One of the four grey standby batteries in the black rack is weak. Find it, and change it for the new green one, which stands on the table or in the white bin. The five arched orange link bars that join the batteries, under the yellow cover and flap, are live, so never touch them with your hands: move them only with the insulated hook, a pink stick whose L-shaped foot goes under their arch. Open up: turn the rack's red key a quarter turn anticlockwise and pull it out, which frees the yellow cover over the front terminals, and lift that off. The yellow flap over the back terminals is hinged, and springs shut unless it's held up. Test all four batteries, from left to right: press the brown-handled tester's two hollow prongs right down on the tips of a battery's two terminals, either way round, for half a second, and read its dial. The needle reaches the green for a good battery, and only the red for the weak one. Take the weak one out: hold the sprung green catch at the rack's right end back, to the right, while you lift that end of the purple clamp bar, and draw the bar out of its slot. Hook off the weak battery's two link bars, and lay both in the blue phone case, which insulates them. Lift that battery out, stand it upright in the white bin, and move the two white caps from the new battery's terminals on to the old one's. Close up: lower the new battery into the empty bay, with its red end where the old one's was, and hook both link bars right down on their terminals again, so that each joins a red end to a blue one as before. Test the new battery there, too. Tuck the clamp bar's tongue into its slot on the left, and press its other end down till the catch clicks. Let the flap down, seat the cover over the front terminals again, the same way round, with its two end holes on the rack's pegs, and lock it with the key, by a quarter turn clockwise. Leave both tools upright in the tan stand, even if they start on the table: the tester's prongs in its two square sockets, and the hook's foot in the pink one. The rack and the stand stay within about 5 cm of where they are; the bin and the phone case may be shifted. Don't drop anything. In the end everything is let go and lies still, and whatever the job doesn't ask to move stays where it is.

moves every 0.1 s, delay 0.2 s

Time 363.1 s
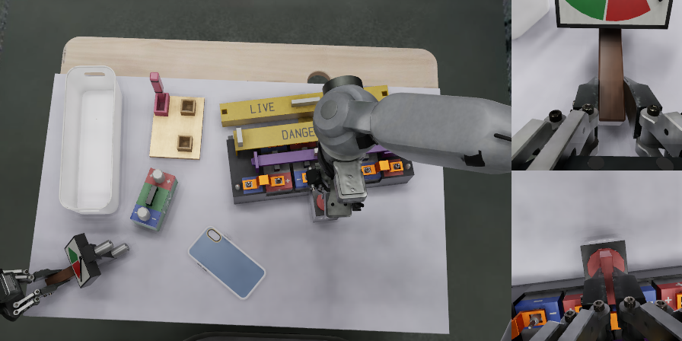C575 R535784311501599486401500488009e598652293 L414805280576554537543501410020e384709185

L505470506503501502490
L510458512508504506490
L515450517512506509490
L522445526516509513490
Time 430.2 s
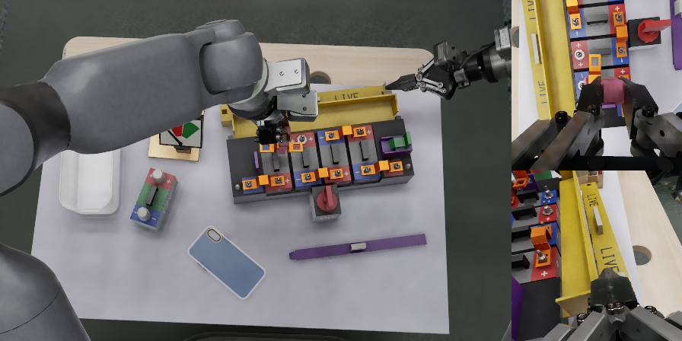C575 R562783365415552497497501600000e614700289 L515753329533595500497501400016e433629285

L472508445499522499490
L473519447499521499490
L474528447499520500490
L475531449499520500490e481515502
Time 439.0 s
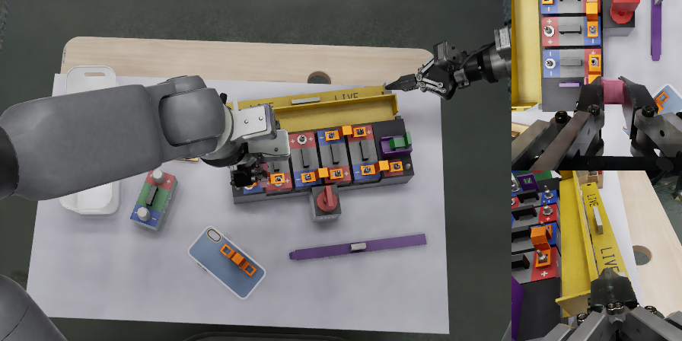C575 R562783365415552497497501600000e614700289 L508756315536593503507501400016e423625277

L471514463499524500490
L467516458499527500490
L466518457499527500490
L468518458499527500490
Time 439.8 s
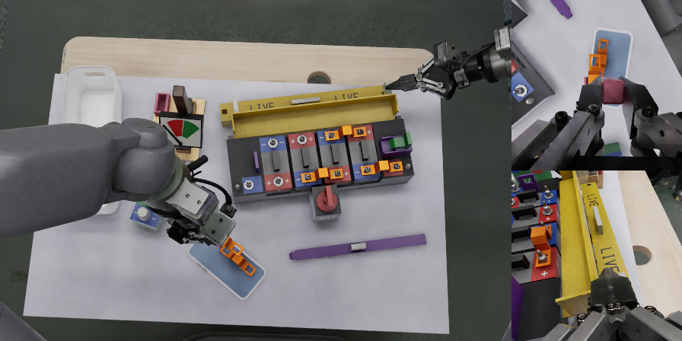C575 R562783365415552497497501600000e614700289 L486767288530593481443501418016e414628273

L497515493499503500490
L499512496
L500507500
L500503501
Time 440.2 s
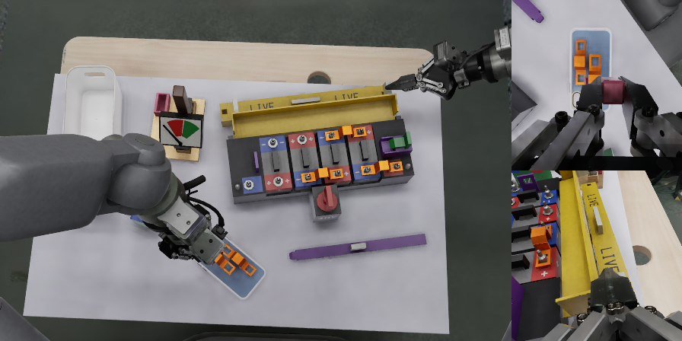C575 R562783365415552497497501600000e614700289 L483773283528593477436500424016e412631275

hold
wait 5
L500506500
L499511500
L499516499
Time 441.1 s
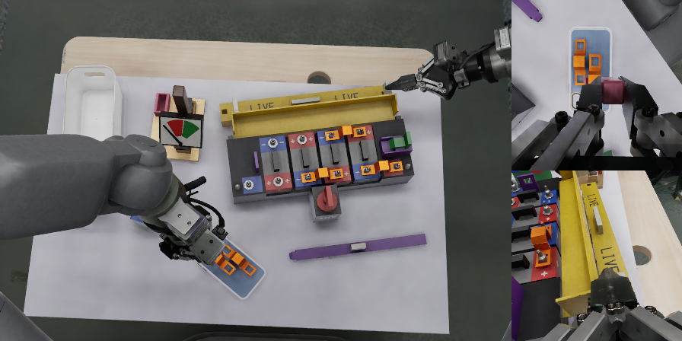C575 R562783365415552497497501600000e614700289 L483774283528593477436500424016e413632276

L499519500
L499518499
L499514499
L501508501498500502490
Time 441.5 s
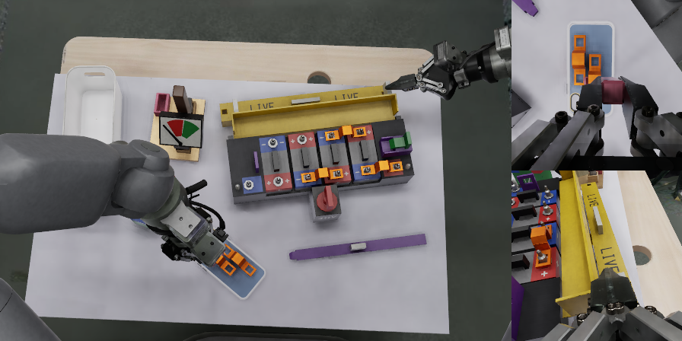C575 R562783365415552497497501600000e614700289 L483781283528593477435501424016e414636281

L503503503495500505490e513505512
L505500505492500508490
L507499508490500509490
L503500506493501507490
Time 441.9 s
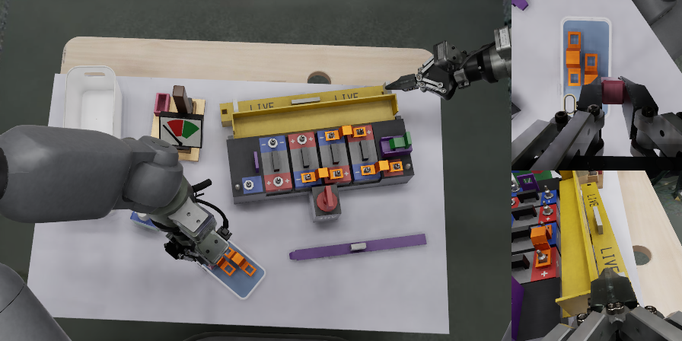C575 R562783365415552497497501600000e614700289 L483783283523593472436493424016e418638285

L500500503496500504490
L492498491497500502490
L488497486
L488492485502500497490
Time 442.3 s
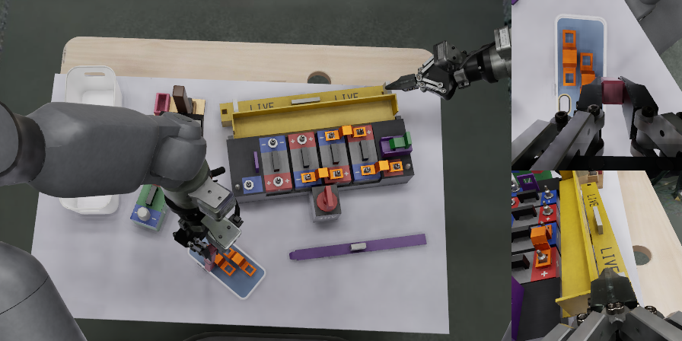C575 R562783365415552497497501600000e614700289 L484783284516592463437481425016e425639290

L491488489505500495490e471490477
L494488491505500495490
L497491492504500496490
L498495495502500497490
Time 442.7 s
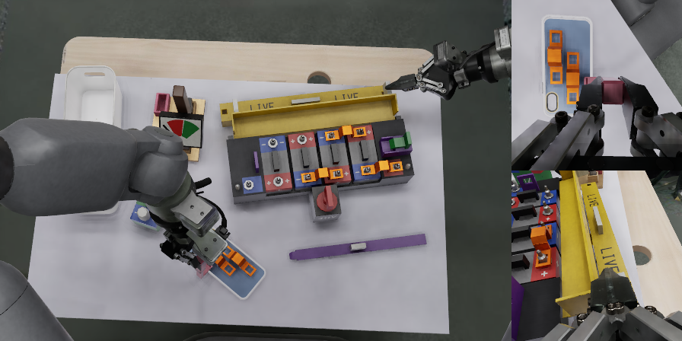C575 R562783365415552497497501600000e614700289 L480780279520593468436487425016e417637284

L499497497
hold
hold
hold
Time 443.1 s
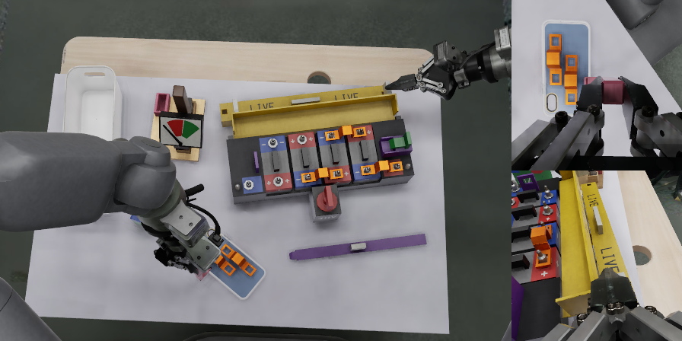C575 R562783365415552497497501600000e614700289 L479779278522593469435490424016e414636280

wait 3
L500495501
L500490502
L498486511501497500490
L495485520501495500490
L491479536502492500490
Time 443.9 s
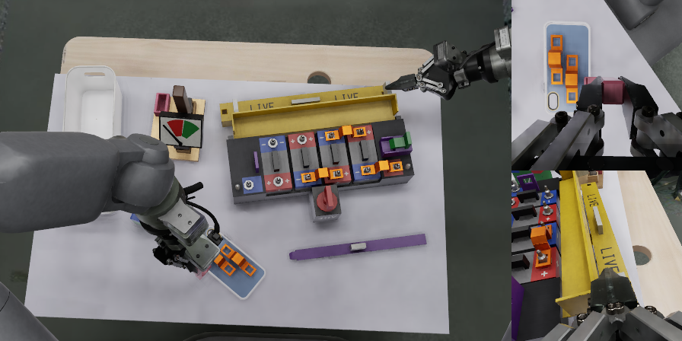C575 R562783365415552497497501600000e614700289 L479775279522593470436491424016e412634277

L489474548502490500490
L487469558503489499490e483499483
L486467562503488499490e483502486
L487466563503487499490
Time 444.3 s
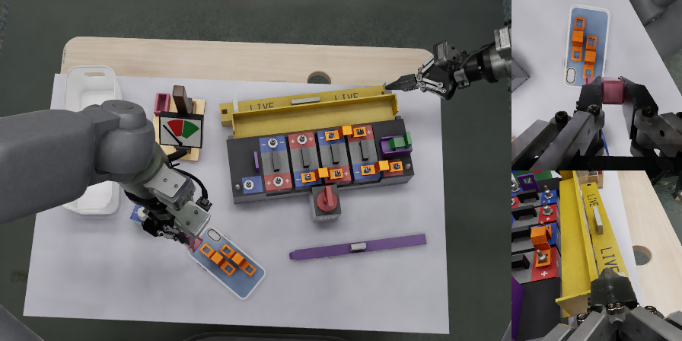C575 R562783365415552497497501600000e614700289 L475767292525593473444491417016e409631272

L486465563504487499490
L485465563504487499490
L485465563503487499490
L486467561503488500490e500506507
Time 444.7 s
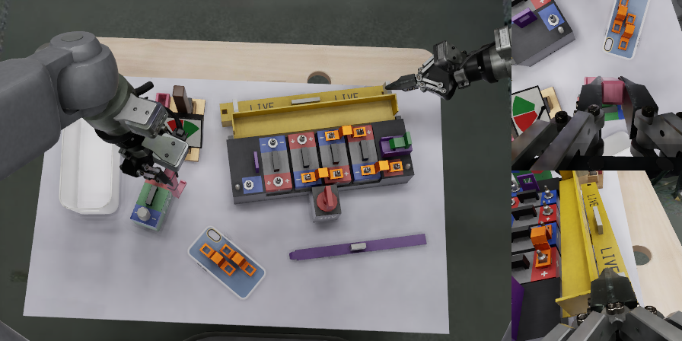C575 R562783365415552497497501600000e614700289 L469754315531593481459494409016e406632269

L486470558503489500490e501508509
L489482551502490499490
L489494546502490499490
L490513540501492499490
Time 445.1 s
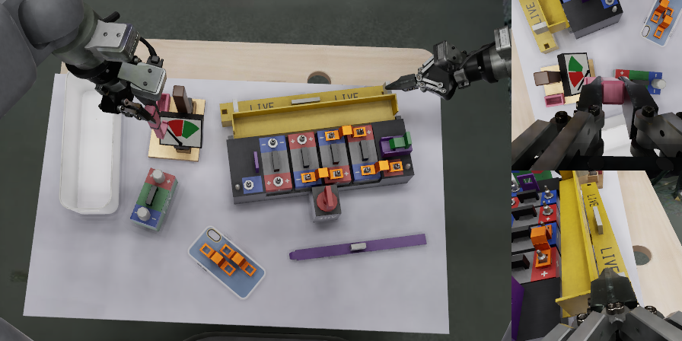C575 R562783365415552497497501600000e614700289 L463742337534593489474498403016e406633271

L490527537501492499490
L492540534501492500490
L492546532501493500490
L495549521500496500490
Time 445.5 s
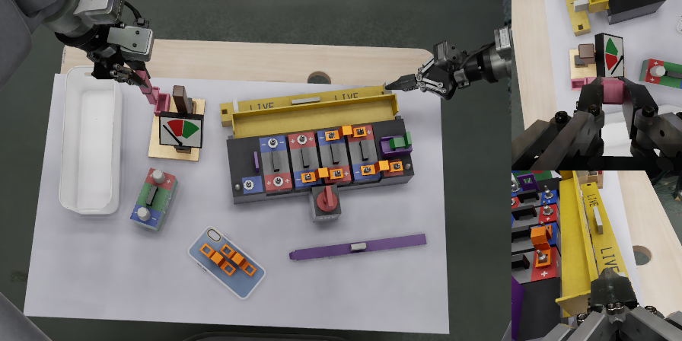C575 R562783365415552497497501600000e614700289 L458748353536593495486500401016e409639279

L496550512
L499544504e499528514
L500539501e497526510
L502526500
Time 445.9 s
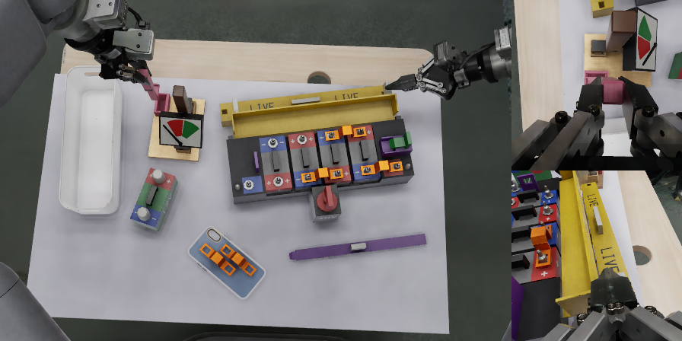C575 R562783365415552497497501600000e614700289 L456766360536593497490501400016e411649287

L501517500
L501507501
L501503501
hold
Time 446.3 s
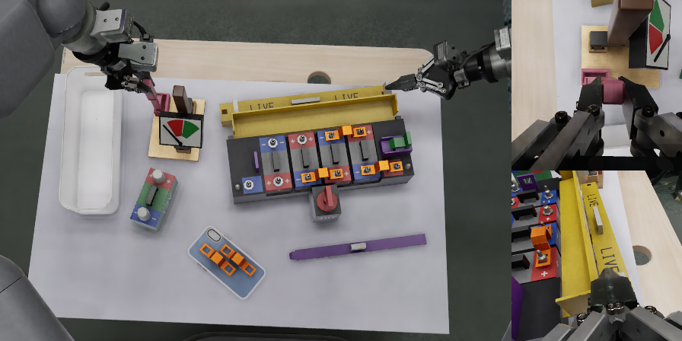C575 R562783365415552497497501600000e614700289 L456776360536593497491501400016e411656290

hold
L501501499500499500490
L502501499
L502503498
L501504500
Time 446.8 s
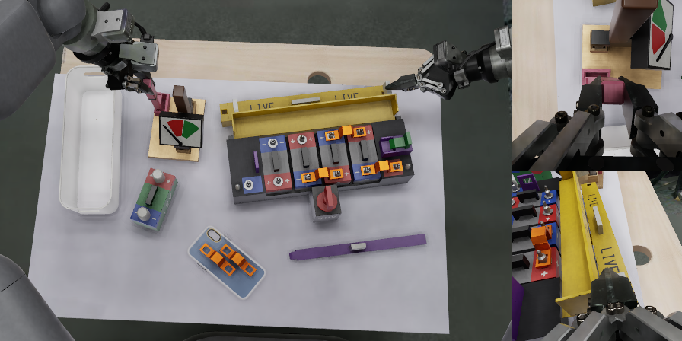C575 R562783365415552497497501600000e614700289 L456776361536593498491501400016e411656290

L500504499
L500505499
L501505500
L500506500
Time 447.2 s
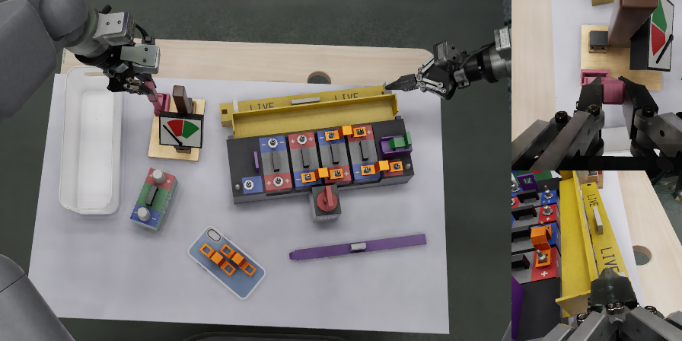C575 R562783365415552497497501600000e614700289 L456777360536593498492501400016e411656290

L500507499
L500509498
L500500500
hold
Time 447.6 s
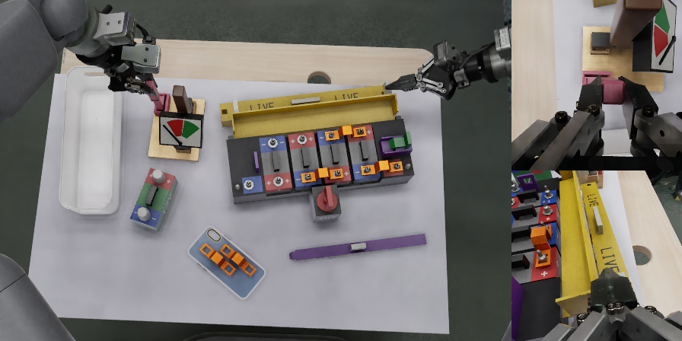C575 R562783365415552497497501600000e614700289 L457778361536593498491501400016e411657291

hold
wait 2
L499497500
L500493500
L500494500
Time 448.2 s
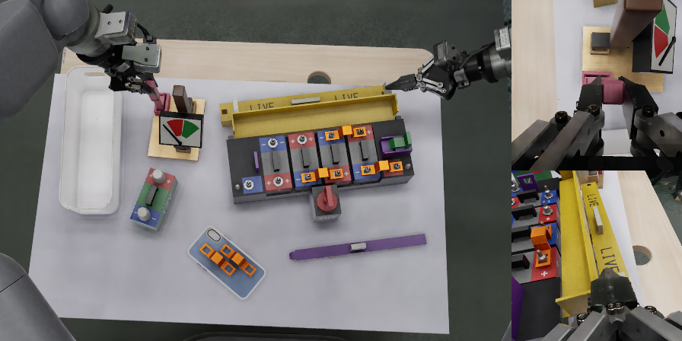C575 R562783365415552497497501600000e614700289 L457778361536593498491501400016e411657291

L501496500
hold
hold
hold
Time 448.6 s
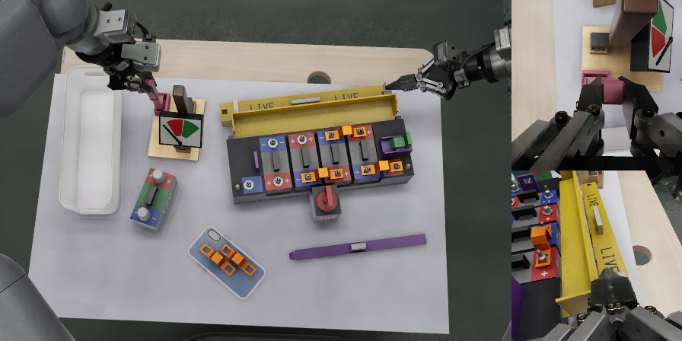C575 R562783365415552497497501600000e614700289 L457776361536593497492501400016e411656290

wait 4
L499500500501501499490
L498501499
L498504499
L499505500
L499505500
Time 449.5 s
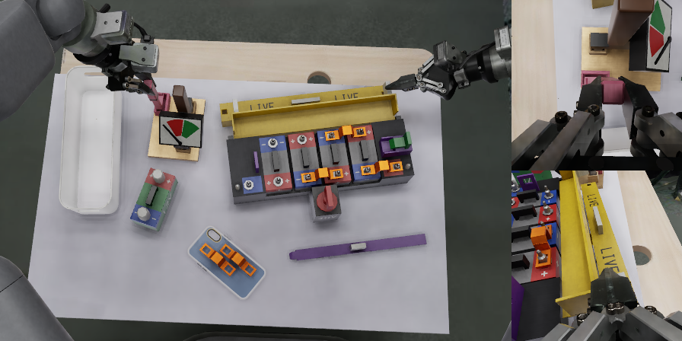C575 R562783365415552497497501600000e614700289 L457776360537593498491502400016e410656290

L499506500
L500506500
L500506500
L499507500
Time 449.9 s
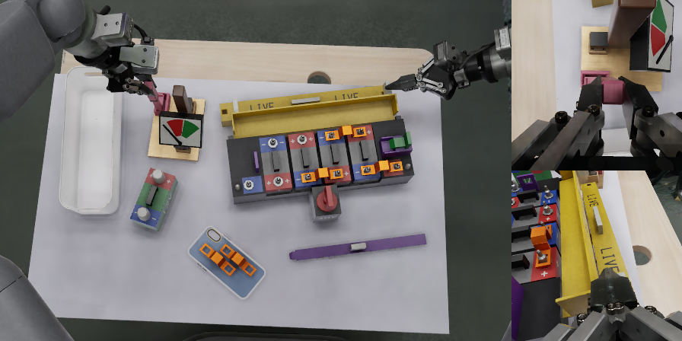C575 R562783365415552497497501600000e614700289 L457777360537593498491502400016e410657290

L499508500
L499507500
L499507500
L499507501
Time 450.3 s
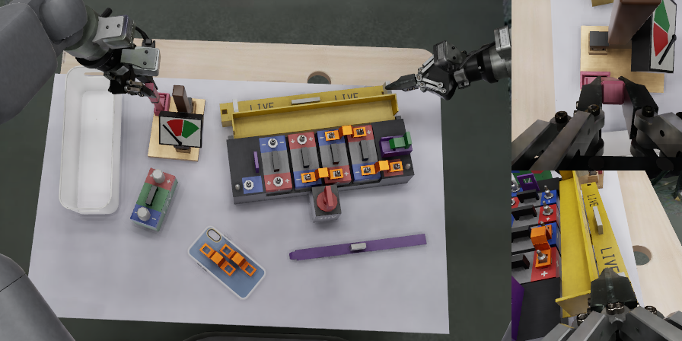C575 R562783365415552497497501600000e614700289 L457779360537593498491502400016e410658291

L499507501
L499507501
L499506500
L499506500
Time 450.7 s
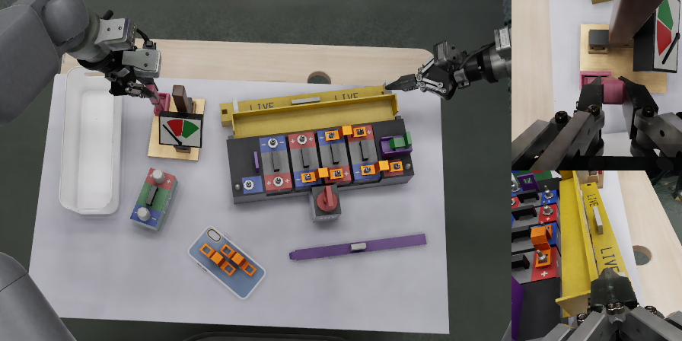C575 R562783365415552497497501600000e614700289 L457782361537593498491501400016e411659291

L499507500
L500507500
L500505500
L499504501
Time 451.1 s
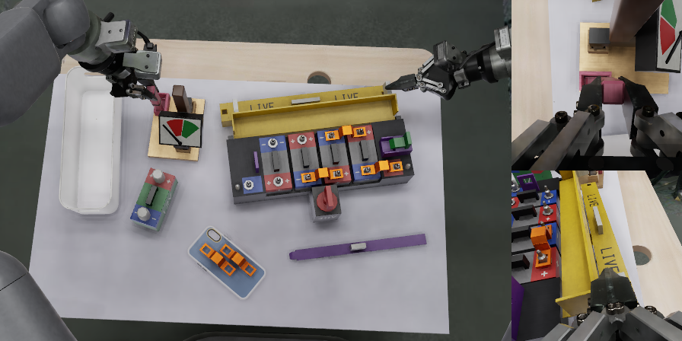C575 R562783365415552497497501600000e614700289 L457783360537593498491502400016e411660292

L499504500
L499504500
L499504499
L499504499
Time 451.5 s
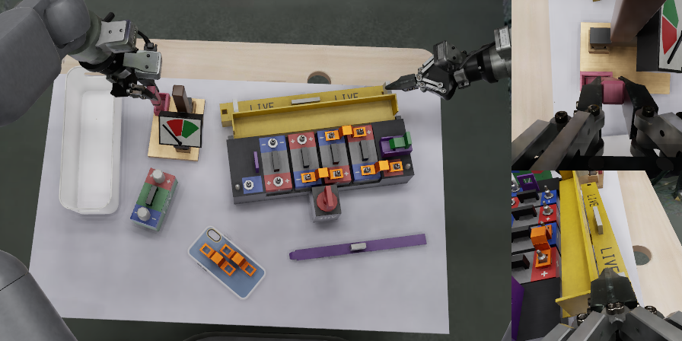C575 R562783365415552497497501600000e614700289 L457783361537593498491502400016e411660292

L499504500
L500500500
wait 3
L500501500500500500523
L500501500500500500523
L500501500500500500520
L500500500500500500508
